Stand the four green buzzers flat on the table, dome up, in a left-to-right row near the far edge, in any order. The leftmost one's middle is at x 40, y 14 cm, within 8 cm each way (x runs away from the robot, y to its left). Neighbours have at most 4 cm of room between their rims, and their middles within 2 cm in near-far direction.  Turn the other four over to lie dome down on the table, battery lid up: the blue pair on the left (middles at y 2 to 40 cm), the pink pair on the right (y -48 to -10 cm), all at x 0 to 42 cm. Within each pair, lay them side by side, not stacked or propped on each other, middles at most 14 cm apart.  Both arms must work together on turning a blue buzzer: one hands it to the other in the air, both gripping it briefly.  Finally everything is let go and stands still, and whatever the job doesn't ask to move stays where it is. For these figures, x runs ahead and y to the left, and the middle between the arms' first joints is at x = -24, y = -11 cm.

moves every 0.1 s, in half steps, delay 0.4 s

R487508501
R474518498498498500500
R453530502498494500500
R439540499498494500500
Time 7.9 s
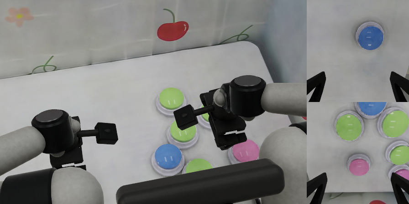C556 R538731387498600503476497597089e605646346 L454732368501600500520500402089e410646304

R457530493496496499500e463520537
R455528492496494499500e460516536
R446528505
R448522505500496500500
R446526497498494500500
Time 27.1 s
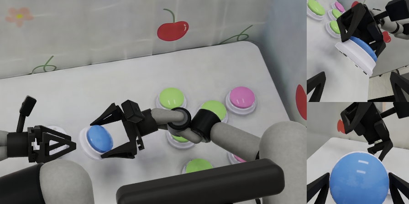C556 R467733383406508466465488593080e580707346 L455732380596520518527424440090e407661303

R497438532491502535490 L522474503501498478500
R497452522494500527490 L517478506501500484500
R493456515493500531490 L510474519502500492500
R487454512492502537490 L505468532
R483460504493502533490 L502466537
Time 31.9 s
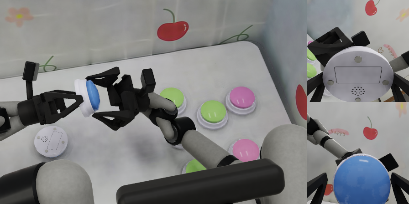C556 R466707396421446472476485596089e561717343 L461710396597485521501421439087e410668311

R538522531503504476500 L499526487503508523490
R538526533503504474500 L500524490503508523490
R542536535503504468500 L503532486504510529490
R536528532503506474500 L502526488503506523490
R540528535503506474500 L500524490503506525490
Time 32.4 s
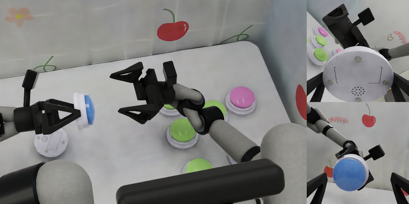C556 R479714403412461472475487596089e571714345 L459719393599501517511422438087e410667310

R542538535503504468500 L501532488504510531490
R534530532503504476500 L502524488501508523490
R541532539503508474500 L502524490501508523490
R545544538503506468500 L501534484502510531490
R538534533502506474500 L501526488503506523490
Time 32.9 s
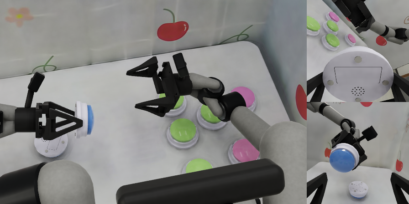C556 R487720409405482473475490596089e578708348 L458726391597523511524428435087e409664310

R540534535502506474500 L502524490503506523490
R545542540503506468500 L497536485502508531490
R540532535503506474500 L502524488501508523490
R540532535503506474500 L502522490503508523490
R545542540503506468500 L501534488504510531490
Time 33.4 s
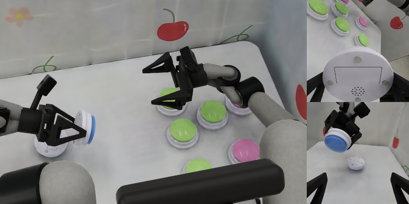C556 R496727417403504475475492597089e583701351 L458732389590542507535436432087e409661310

R538532535501506476500 L502526488501508523490
R536530532503506474500 L500526490501508523490
R540542535503506466500 L500534490503510533490
R545542540504508460500 L507540487504512538490
R542538535506506460500 L506538489505512536490
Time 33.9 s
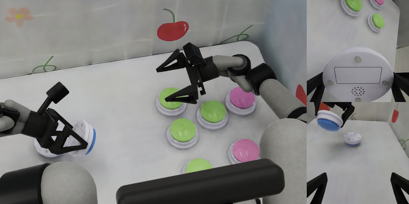C556 R505736424406527479477495597089e585695355 L456740386578562503545447428087e410659311

R536534530506506460500 L502538490505512536490
R535534530504508460500 L502538488504512538490
R526532524505506468500 L506538491504514538490
R516528520505504478500 L508538493505514536490
R508532512501504488500 L505536495505512536490
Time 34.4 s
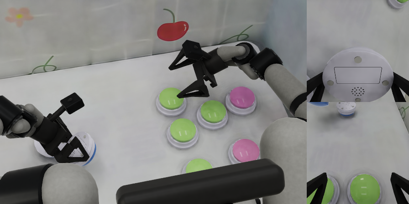C556 R514744432418554483479498598089e585689359 L455750384557582500553463424087e411659313

R495534503 L506534493505512536490
R492522500 L509518498504510521490
R494520501 L508516502504510521490
R496522501 L500520502504510528490
R498520502 L507518497504508521490
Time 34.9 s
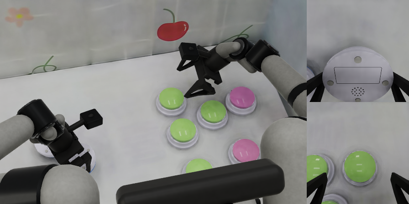C556 R519752436430570487481500598089e583686362 L454760381526596498556483419087e414662318

R496518501 L509514498501506515490
R498516502 L502514500501506513490
R498516502 L499518496501506513490
R502514502 L503512497502504509490
R501512504 L502510498
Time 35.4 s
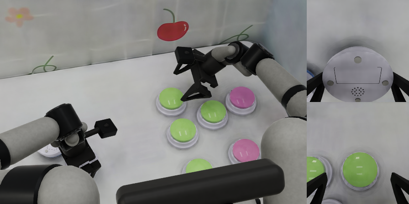C556 R517755436431571486481500598089e581687362 L455764381508600499552495415087e417665324

R501512504 L501514496
R499512504 L501516496
R502512502 L503514497
R503508503 L503508497
R505506505 L503504497
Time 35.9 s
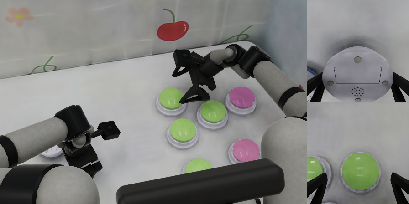C556 R516757435431571486481500598089e579688363 L454766382501600501551500414087e419667326

R505506505 L502504498
R503506505 L502504498
R503504505 L503504497
R502504502 L503504497
L503502497
hold
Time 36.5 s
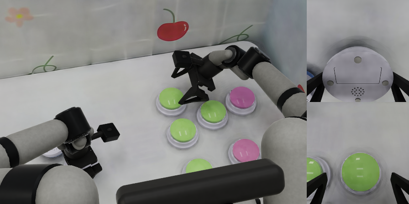C556 R515758435431571486481500598089e579689363 L454768382501600500551500414087e419668326

hold
hold
hold
R494514501 L500500500500500500514
R487526501
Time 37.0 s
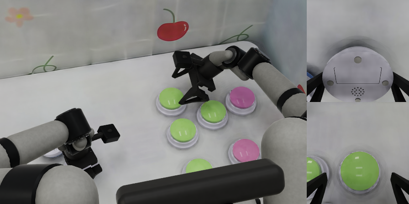C556 R516759436431571487482500598089e578689363 L454768381500600500551500414087e419668326

R480538496 L498484500
R477540495 L498470498
R480534496 L522456505
R482528496 L536450514
R488516499 L532464515
R490508498 L546470526506500493500
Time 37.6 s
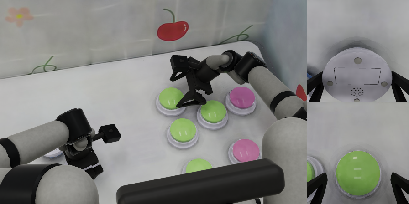C556 R514764436431571488482500598089e574691363 L455767381501600501550500413089e419668326

R494504499 L554474526506496491500
R498506500 L566472528506496491500
R498506500 L577480523507496485500
R498504500 L575482522510494480500
L569484521512492480500
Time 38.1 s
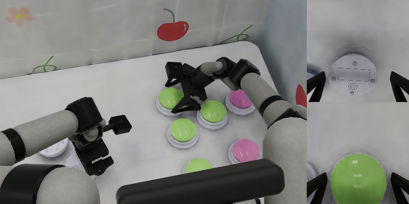C556 R511770435431571487482500598089e569693364 L462759384502600502551501414090e421667328

R498500500502500500460 L569488521510492480500
R500500498500500500460 L575488522511494478500
R498498498500500500460 L571488523510494480500
R498486500500498500460 L573488522513492476500
R500474500500500500460 L577488524516492475500
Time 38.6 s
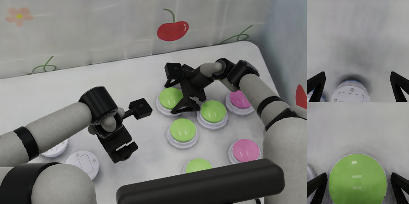C556 R511771436430571488482500598084e568694364 L479754391514598513555503416090e423675330

R502474502 L558492516510494480500e513528499
R505466515500506500490 L558492516511494478500e511528494
R504456529500512500490 L560488527518492473500
R500458547502518500490 L562496524519490469500
R499472555504522501490 L557498520518490471500
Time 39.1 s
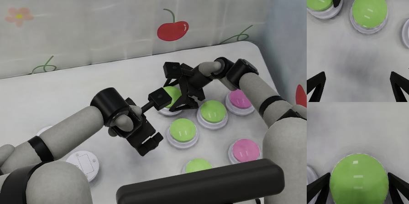C556 R510768435430571487481500598078e570693364 L496751397530592526560503420090e427687329

R500498547500526500490 L547500520515492477500
R496510540500524500490 L541504519512494482500
R495506523500514500490 L521502515506496491500e519530490
R494508517502516500490 L508516510e518526492
R496512520502520500490 L504524509
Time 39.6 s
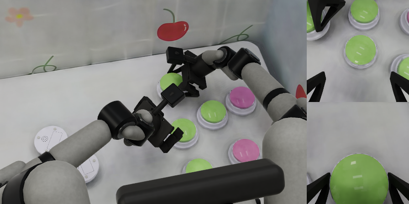C556 R511762443430571497495500600078e571691365 L511750403547578542565501424090e431696326

R493510513500514502490 L509520504
R491512504497510503490 L505516503
R497510505500510502490 L507512504
R499510506500508500490 L507514504
R499510504500508500490 L508512502
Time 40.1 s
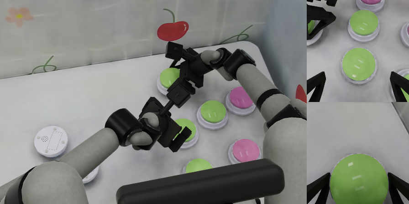C556 R511765449431572508510499599078e568692365 L515753406550573547568501426090e435702325

R497504505 L507506497
R498506502 L507506497
R495506503 L507510497
R497508503 L507512497e509512494
R500508502 L509512498e509512494
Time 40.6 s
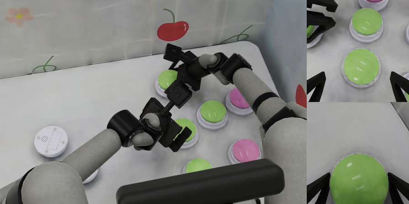C556 R510768450431571512516499599078e566693365 L516756408549573547568502427090e437703325

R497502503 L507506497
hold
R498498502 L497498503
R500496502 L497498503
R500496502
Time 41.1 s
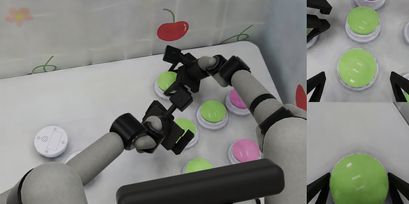C556 R510770450431571513517499598078e565694365 L518758407550573547567501426090e438704324

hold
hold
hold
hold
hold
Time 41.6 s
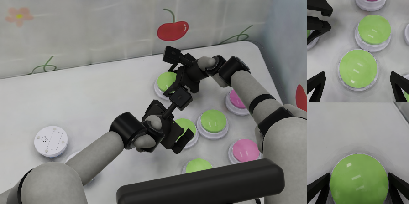C556 R509770450431571513517500598078e564694365 L517758407551572547567501426090e438705324

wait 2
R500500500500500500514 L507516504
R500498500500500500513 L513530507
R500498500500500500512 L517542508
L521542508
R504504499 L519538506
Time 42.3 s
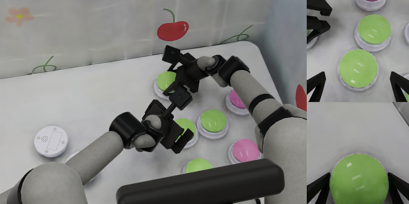C556 R509770450431571513517499599078e564694365 L517758407551573546567500426090e438705325

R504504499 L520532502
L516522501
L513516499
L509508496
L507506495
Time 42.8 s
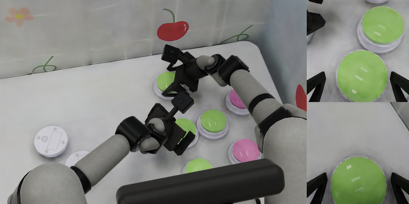C556 R508769450430571513517499599089e564694365 L519768411550573547568500427090e443707326

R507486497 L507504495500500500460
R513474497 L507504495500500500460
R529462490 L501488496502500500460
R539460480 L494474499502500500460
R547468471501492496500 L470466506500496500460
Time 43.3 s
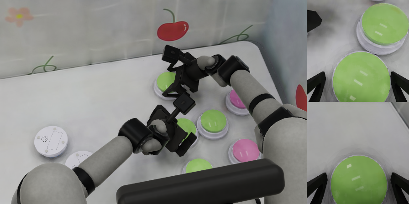C556 R509769450430571513517499599089e566694365 L520770411550573547568500427084e445708327

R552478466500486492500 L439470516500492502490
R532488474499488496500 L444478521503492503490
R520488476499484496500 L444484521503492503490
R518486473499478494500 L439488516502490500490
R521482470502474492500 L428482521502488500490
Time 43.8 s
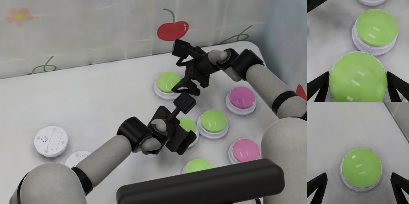C556 R517760447431571512515497599089e579691362 L519766410552573546568498427078e443707326

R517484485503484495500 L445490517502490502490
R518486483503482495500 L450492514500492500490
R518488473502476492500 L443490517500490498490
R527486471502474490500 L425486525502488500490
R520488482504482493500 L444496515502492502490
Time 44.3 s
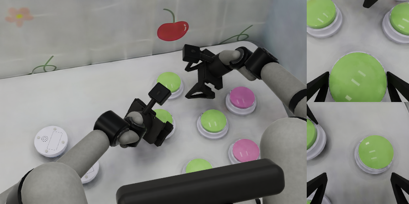C556 R523757441433574503502498600089e586687360 L503764414546573550574500433078e436704323

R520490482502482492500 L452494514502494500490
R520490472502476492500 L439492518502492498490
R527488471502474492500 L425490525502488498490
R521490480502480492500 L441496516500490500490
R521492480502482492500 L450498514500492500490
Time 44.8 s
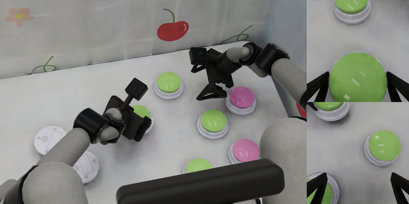C556 R529754436436577494487497599089e589683359 L489763417541574553579500439078e431702321

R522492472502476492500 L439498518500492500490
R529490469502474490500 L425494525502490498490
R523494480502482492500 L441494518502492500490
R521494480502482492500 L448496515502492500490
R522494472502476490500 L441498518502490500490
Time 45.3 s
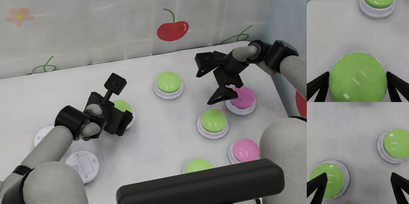C556 R534752431442580485471497596089e592680358 L476762421538573556583499445078e428700319

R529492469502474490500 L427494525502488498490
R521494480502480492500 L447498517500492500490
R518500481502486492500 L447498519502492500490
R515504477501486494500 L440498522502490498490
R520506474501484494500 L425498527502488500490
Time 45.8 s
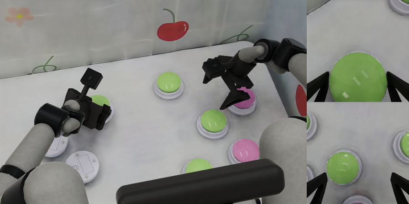C556 R540750425449583477455497589089e595677357 L460763426533573560588500452078e425698319

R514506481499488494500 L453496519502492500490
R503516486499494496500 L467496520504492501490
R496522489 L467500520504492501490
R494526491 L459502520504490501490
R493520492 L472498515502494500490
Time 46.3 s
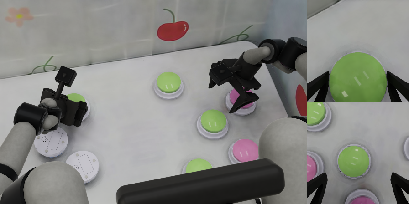C556 R544750421455585474446498584089e597675356 L443766429527574561592499460078e424697319

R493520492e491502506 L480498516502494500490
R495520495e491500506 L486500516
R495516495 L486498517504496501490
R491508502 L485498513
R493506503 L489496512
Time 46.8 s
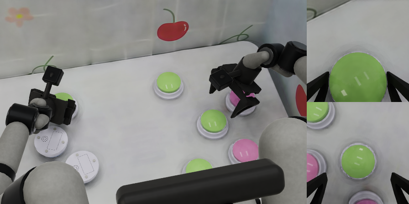C556 R545753419457586472445499583089e597676356 L436768431523574563594499467078e426697321

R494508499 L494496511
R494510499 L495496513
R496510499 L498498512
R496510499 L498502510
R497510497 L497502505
